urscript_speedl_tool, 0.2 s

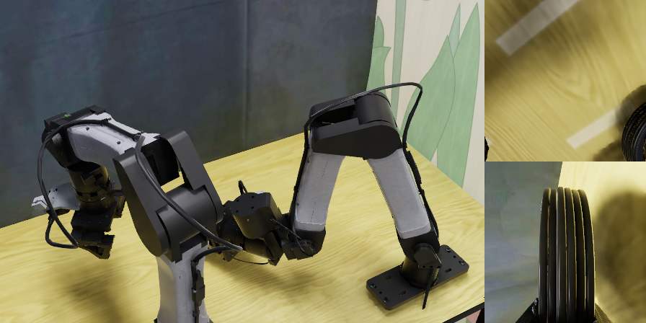R -88 846 845, -76 30 58, 26 95 -14, 24. L -234 768 740, 4 99 13, 11 -13 99, 86. Camera 905, 0 63 77, 100 0 0

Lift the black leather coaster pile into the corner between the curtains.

speedl(in_tool([0.254, 0.004, -0.062, 0.03, 0.15, 0.04]), a=5) # right
rq_move(203) # right
speedl(in_tool([0.000, 0.000, 0.000, 0.00, 0.00, 0.00]), a=5) # left
rq_move(21) # left
